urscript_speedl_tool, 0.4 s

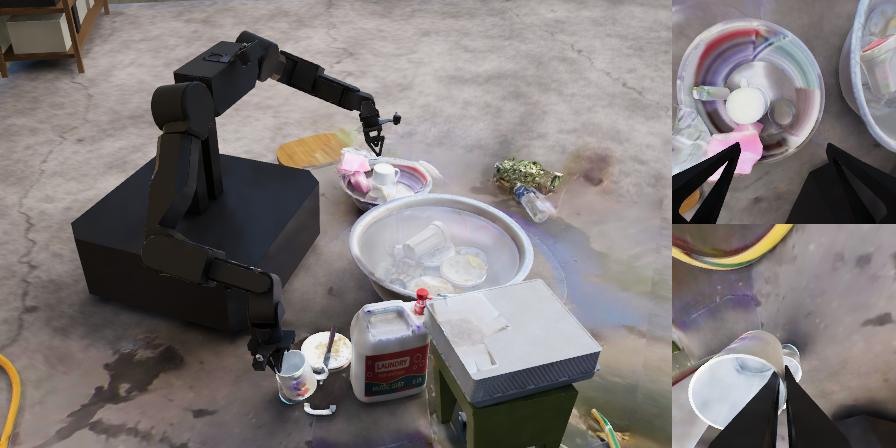R -140 1164 1087, 13 98 -14, -97 15 18, 5. L 147 1081 2056, 24 96 -13, 2 -14 -99, 98. Camera 1331, 0 56 83, 100 0 0

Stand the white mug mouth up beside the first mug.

speedl(in_tool([0.110, 0.013, 0.090, -0.35, 0.17, 0.21]), a=5) # right
rq_move(255) # right
speedl(in_tool([0.005, -0.117, 0.072, 0.24, 0.09, 0.18]), a=5) # left
rq_move(1) # left
